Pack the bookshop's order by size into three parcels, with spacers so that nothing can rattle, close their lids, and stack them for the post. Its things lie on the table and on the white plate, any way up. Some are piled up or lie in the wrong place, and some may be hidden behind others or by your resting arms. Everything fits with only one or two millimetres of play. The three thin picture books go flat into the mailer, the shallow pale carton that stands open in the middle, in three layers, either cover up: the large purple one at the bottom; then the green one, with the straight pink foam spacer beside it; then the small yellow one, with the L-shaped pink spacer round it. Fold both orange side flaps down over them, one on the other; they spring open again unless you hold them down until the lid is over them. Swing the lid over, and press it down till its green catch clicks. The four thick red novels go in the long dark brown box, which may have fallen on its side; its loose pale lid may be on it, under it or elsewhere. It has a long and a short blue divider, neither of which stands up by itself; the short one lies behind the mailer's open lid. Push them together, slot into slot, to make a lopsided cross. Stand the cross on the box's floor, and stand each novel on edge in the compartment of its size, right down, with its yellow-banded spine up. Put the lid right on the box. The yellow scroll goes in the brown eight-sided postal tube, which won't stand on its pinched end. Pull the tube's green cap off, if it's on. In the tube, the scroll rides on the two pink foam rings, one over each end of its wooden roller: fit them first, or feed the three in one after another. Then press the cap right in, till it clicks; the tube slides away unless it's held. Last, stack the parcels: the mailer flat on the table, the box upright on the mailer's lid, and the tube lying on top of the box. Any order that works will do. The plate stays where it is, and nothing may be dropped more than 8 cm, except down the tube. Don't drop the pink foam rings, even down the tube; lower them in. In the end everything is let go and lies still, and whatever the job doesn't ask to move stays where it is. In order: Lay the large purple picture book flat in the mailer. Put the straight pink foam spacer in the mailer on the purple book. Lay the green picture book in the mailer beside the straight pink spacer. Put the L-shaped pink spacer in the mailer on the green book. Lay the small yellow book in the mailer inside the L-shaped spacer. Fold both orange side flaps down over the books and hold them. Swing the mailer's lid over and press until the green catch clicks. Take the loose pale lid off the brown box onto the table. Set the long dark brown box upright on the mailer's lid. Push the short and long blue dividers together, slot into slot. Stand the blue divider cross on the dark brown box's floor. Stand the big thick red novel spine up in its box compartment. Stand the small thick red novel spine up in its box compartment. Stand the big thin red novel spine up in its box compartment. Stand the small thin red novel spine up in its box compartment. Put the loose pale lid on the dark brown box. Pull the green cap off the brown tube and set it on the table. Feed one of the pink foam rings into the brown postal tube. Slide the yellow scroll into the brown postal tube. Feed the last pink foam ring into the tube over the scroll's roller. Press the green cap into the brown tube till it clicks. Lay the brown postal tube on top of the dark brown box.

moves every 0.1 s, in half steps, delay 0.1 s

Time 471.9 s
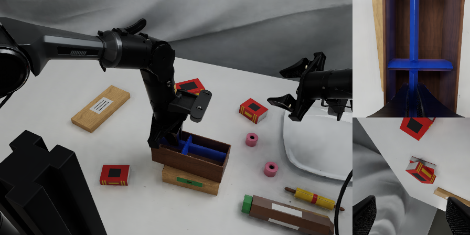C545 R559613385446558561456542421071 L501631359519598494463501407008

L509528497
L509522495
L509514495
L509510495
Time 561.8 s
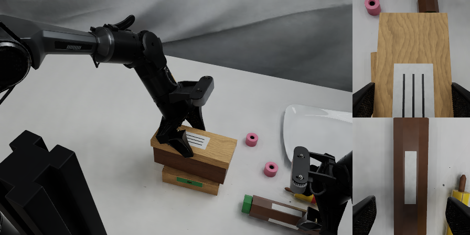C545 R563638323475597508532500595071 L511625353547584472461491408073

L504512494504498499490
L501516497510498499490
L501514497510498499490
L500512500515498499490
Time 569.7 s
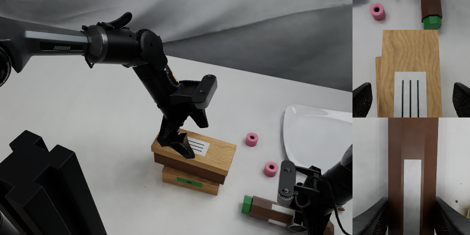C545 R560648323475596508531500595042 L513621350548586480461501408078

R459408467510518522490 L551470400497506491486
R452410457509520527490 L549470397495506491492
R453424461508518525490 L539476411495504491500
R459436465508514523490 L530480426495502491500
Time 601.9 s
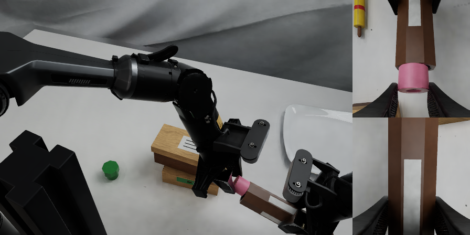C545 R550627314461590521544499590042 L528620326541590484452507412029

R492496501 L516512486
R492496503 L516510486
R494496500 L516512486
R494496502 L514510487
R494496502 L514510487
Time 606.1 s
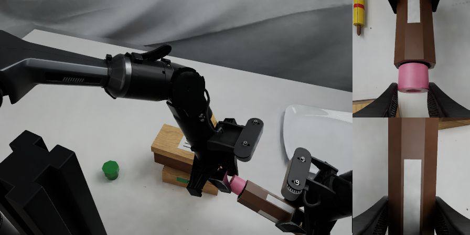C545 R549626314459589521544500590042 L526620326543589483452507412029

L507504489
L508508487
L512510485
L514510485
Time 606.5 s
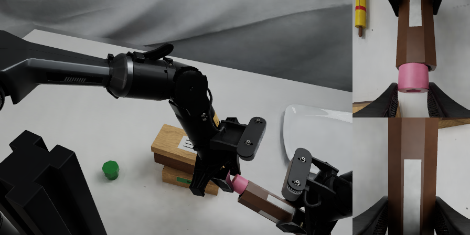C545 R549627314460589521545500590042 L527620326543589484453507412029

R496498501 L518512483
R494498502 L519512481
R494496500 L517512482
R492496501 L514510480
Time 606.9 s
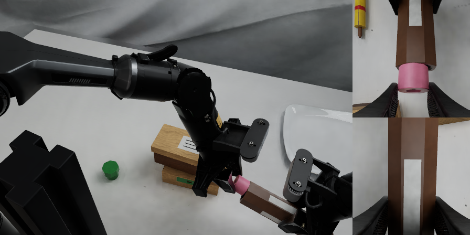C545 R550627314461590521545499589042 L528620326542589484452506412029

R492496501 L513508483
R492496501 L513508483
R492496501 L513508483
R494496500 L513510481
R494496500 L513508483
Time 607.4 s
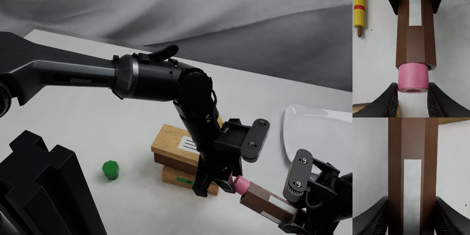C545 R550627314461590521545499589042 L528620326541590484452506412029

R494496500 L513508483
R494496500 L513508483
R494496500 L513508483
R494496500 L513508483
R494496500 L513508483
R494496500 L513508483
R494496500 L505508490
R494496500 L496506495
R494496500 L496506495
R494496502 L491506499
R496498501 L487506500
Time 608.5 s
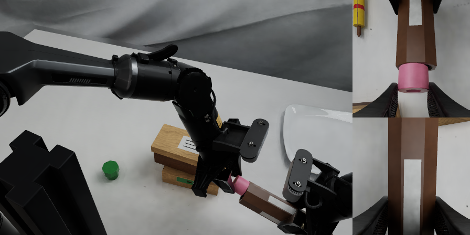C545 R549627313460589520545500589042 L527621326541590484452506412029

L488504502
R505500502 L489500504
R509502501 L486496509
R511502501 L482498510
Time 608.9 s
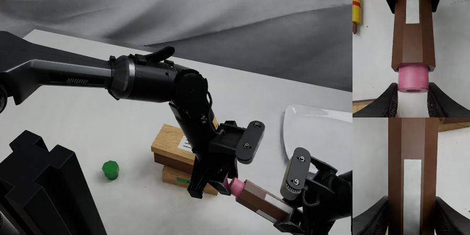C545 R548626314458588520545501589042 L526621325541590482452505413029

R511504501 L484498510
R508504499 L488498508
R508506497 L494496506
R506504500 L494496506
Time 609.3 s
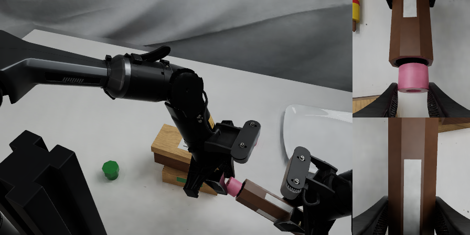C545 R548626314458588521544500590042 L524621326541589482451505413029

R506504500 L494496506
R504502501 L494496506
L496498506
L497500503
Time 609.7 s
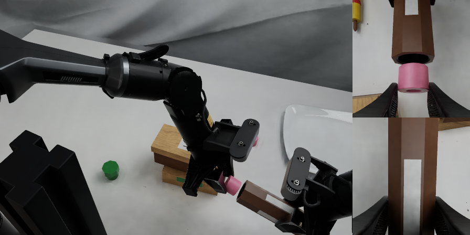C545 R548626314459589520544500590042 L524621326541589482452505413029

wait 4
L503500501498498501490
L505500502497496503490
L514502497
L518504492499498503490
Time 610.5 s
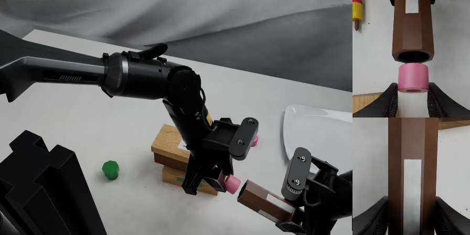C545 R549626314459589521544500590042 L524621327542589483452505412029

L515508489
L509510490
L508506491
L508502491
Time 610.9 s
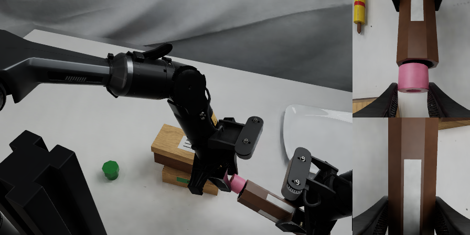C545 R549626314459589521544500590042 L526621327542589483454505412029

L508498491
L508498491
L507504489
L509508489
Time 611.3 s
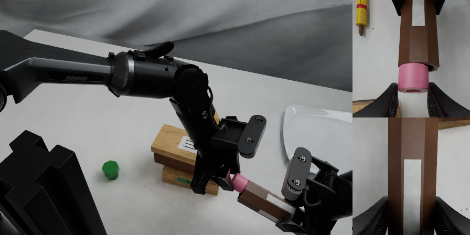C545 R549626314459589521544500590042 L527619327542589483454505411029

L513510487
L516512484
R496500499 L518514483
R494498500 L519514481
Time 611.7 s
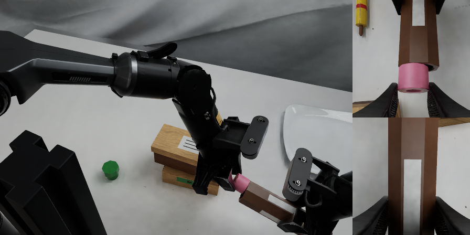C545 R550627314460589521545499590042 L528620326542589483454505412029

R494498500 L517512482
R492496501 L515510482
R492496501 L516510484
R492496501 L515510482
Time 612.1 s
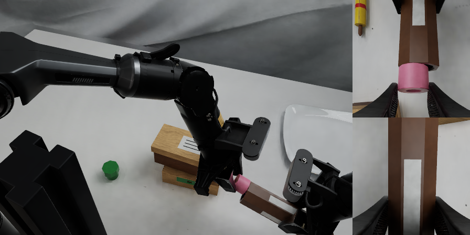C545 R550627314461590521545499589042 L528620326541590484454505412029

R492496501 L515510482
R494496500 L514508485
R492496503 L514508485
R492496503 L514508485
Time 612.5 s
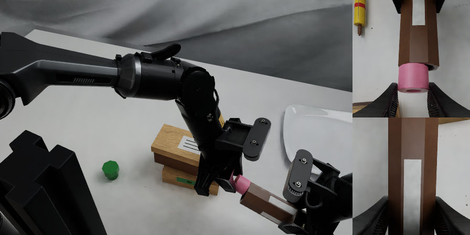C545 R550627313461590520545499589042 L528620326540590484453505412029

R492496503 L514508485
R492496503 L514508485
R494496502 L514508485
R494496502 L514508485
R494496502 L514508485
R494496502 L514508485
R494496502 L514508485
R494496502 L505506490
R494496502 L499506496
R494496502 L499506496
R494496502 L493504498
L491504499
L489502499
R504500501 L490500501
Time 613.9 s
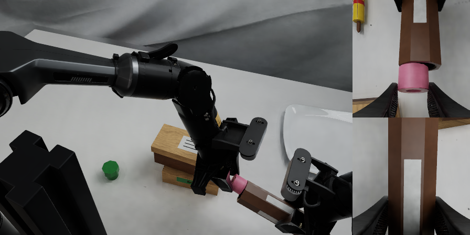C545 R548626314459589520545501589042 L526621327540590483453504412029

R507502502 L489498504
R510504499 L488494508
R509506497 L490494508
R509506497 L494494508
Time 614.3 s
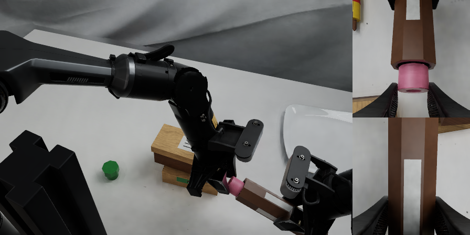C545 R548626314458588521545500590042 L525621326540590482453503412029

R509506497 L494494508
R508506497 L496496508
R506506498 L496496508
R504504499 L496496508
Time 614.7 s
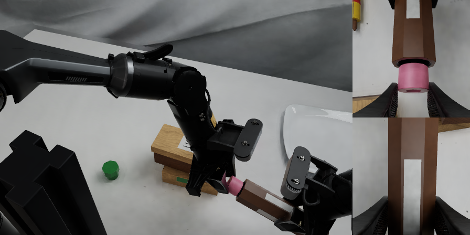C545 R548626314458589521544500590042 L525621326540590482453503412029

R504504499 L496496506
R502504499 L497498503
hold
hold
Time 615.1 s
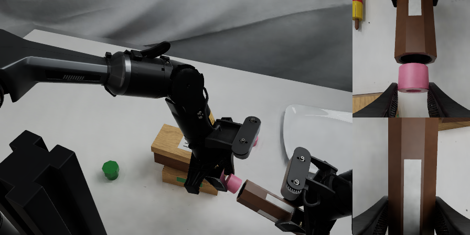C545 R548626314459589521544499590042 L524621327540590482453504412029

hold
hold
L504502499499500496490
L507502496497500492490
L510502492494502489490
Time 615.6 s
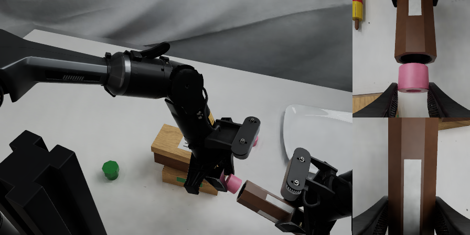C545 R549626314459589521544499590042 L524621327541589482453504412029

L510502492494502489490
L506502494496500493490
L503502497
hold
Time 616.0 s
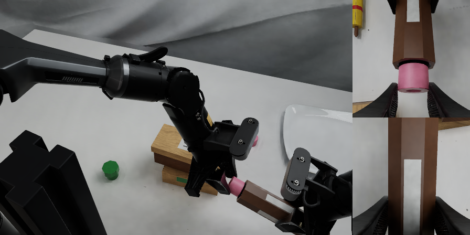C545 R549626314459589521544500590042 L525621326545587480453504412029

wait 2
L502498495
L504498492
L506500492
L509500490
L512502492
L513502489
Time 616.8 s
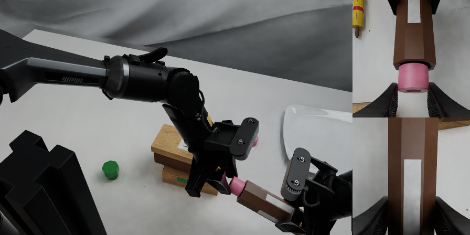C545 R549626314459589521544499590042 L526621326546586480453504412029

L512502492
L510504492
L510502492
L508502493
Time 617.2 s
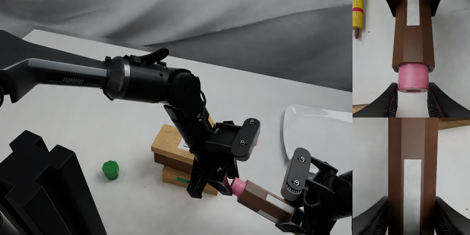C545 R549626314459589521544499590042 L526621325546586480453504412029

L509502495
L508502493
L508500493
L505500496
hold
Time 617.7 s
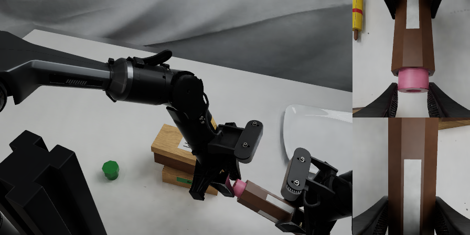C545 R549626314459589521544499590042 L527622325546587480453504412029

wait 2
L503500497
L507500496499502498490
L511502494
L513502494
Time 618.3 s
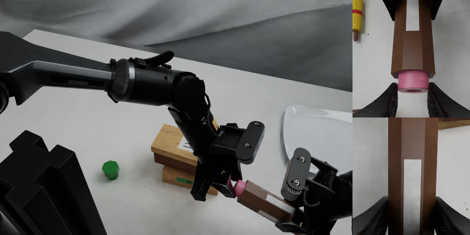C545 R549626314459589521544499590042 L528622324546587480453504412029

L509500495
L505500496
hold
hold
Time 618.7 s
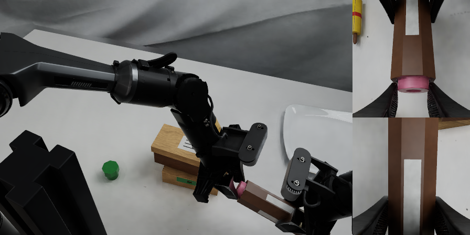C545 R549626314459589521544499590042 L529622324546586480453505412029

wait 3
L502500499499500498514
L504500499499500498510
L502500499499500498506
hold
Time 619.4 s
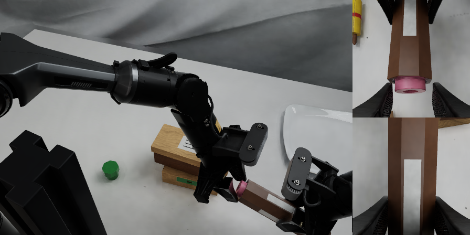C545 R549626314460589521545499589042 L529622323546586479453504412039

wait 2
L489498510
L476496517
L476496517
L479496513
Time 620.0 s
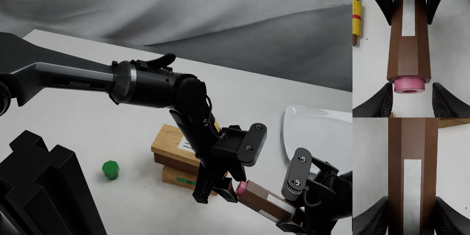C545 R549626314460589521545499589042 L529622323547585479452505412039

L483500512
L484502510
L484502510
L484502510
